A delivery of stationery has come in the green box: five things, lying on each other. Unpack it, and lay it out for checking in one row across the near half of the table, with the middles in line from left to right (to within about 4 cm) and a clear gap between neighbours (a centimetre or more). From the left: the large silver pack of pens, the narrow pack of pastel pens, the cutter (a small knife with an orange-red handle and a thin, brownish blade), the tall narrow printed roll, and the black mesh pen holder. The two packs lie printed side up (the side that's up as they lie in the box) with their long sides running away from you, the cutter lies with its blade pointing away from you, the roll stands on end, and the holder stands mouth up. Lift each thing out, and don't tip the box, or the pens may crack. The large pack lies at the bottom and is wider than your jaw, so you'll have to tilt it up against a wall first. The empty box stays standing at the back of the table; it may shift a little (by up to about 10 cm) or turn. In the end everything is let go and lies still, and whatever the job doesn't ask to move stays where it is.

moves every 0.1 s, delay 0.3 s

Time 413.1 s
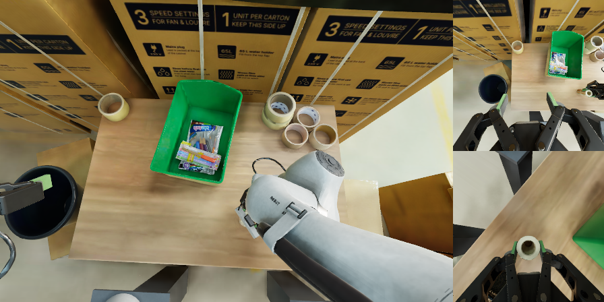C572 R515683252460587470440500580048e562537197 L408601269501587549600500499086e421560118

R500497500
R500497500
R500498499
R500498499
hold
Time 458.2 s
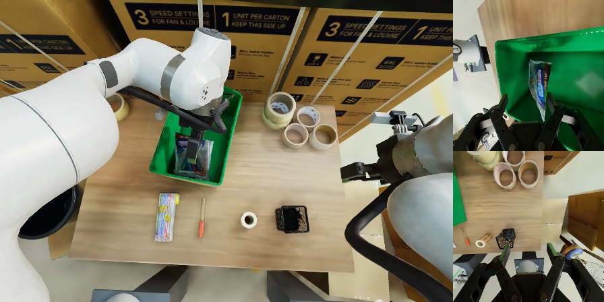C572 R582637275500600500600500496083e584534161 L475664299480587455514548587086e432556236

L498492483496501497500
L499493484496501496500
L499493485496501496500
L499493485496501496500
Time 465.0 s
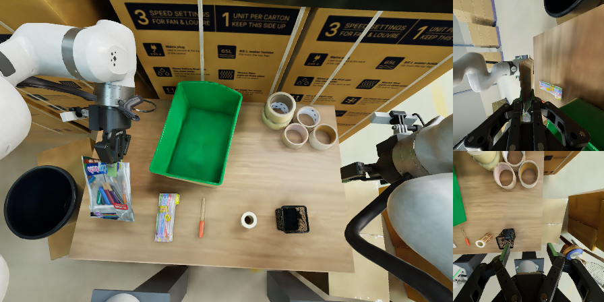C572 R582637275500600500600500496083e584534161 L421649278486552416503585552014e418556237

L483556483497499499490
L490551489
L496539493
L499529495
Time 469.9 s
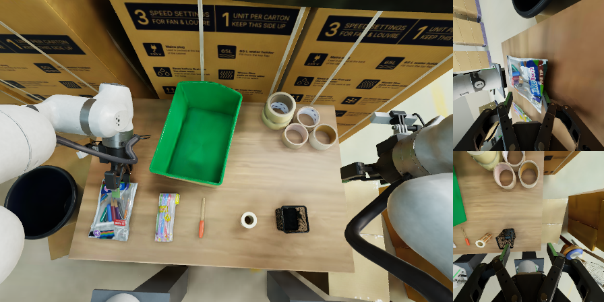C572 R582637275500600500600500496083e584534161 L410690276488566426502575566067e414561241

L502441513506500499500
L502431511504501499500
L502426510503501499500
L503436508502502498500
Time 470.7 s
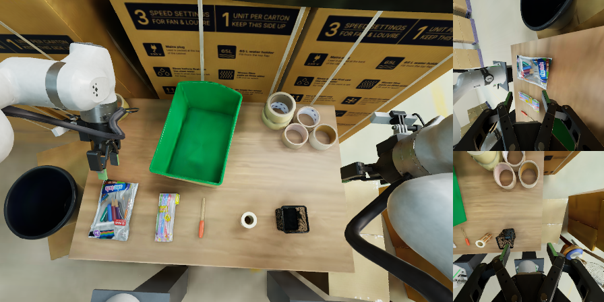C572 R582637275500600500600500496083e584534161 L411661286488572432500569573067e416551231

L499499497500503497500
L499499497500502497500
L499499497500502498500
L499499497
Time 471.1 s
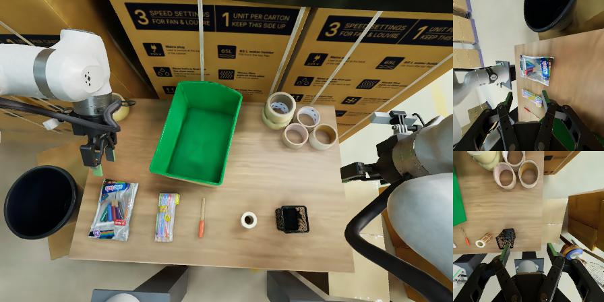C572 R582637275500600500600500496083e584534161 L411658287488572432500569573067e416549229

L498499497
L498499497
L498499497
L498499498
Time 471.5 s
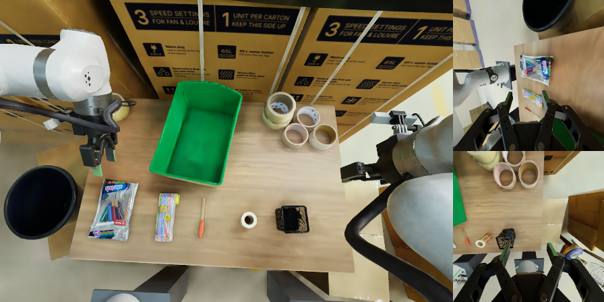C572 R582637275500600500600500496083e584534161 L411658286489572432502569572067e416549229

L499499499
hold
hold
hold
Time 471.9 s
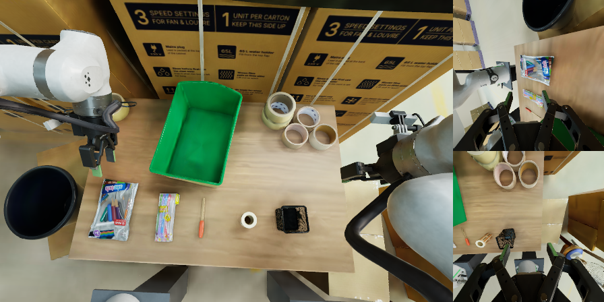C572 R582637275500600500600500496083e584534161 L411658286489572432503569572067e416549229

hold
hold
L500502501
L500502501
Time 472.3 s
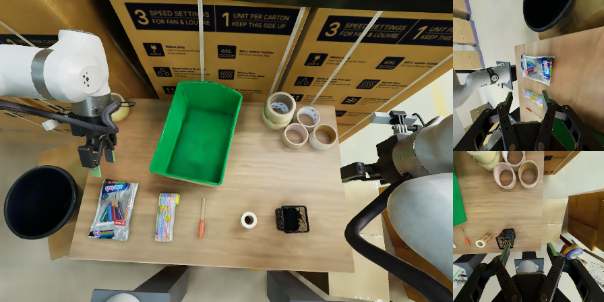C572 R582637275500600500600500496083e584534161 L411657286489572432503569572067e416549229

L500502501
hold
hold
hold
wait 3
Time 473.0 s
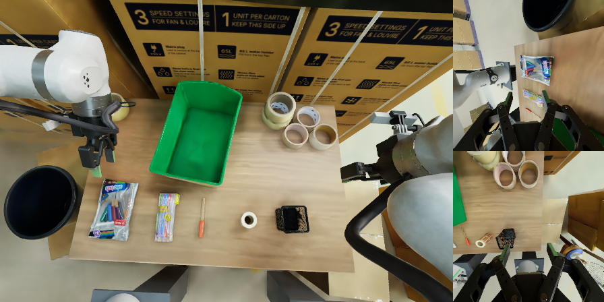C572 R582637275500600500600500496083e584534161 L411658286489572432503569573067e416549229

hold
hold
hold
hold
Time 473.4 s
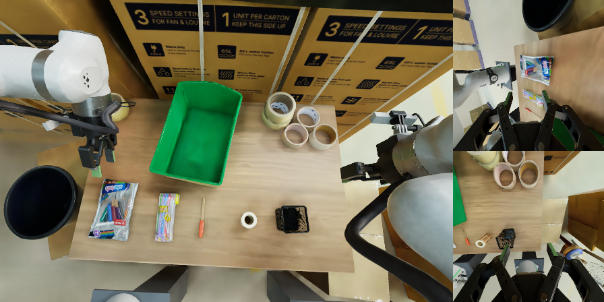C572 R582637275500600500600500496083e584534161 L411658286489572432503569573067e416549229

hold
hold
hold
hold
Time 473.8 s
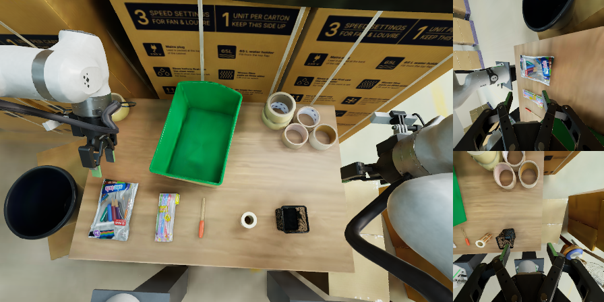C572 R582637275500600500600500496083e584534161 L411658286489572432503569573067e416549229

hold
hold
hold
hold
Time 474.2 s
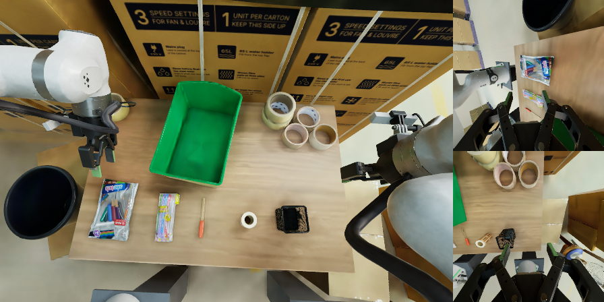C572 R582637275500600500600500496083e584534161 L411658286489572432503569573067e416549229

done
